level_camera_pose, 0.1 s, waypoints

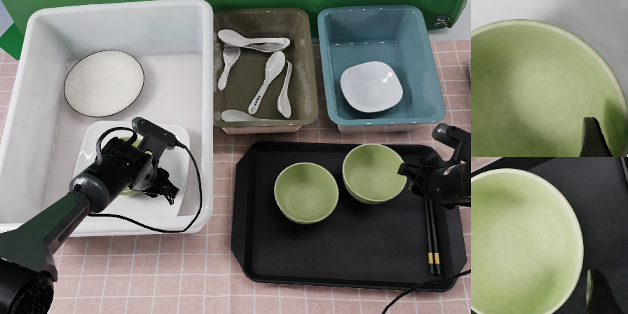R 299 783 301, -8 95 31, 90 20 -39, 27. L -212 809 341, -8 96 28, 87 20 -45, 28. Camera 882, -5 90 43, 100 5 0
R575696325492595531590520461027 L447702335492596528587520455028

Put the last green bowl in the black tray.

R579690325493594533591520463028 L447703337494595529587519455019
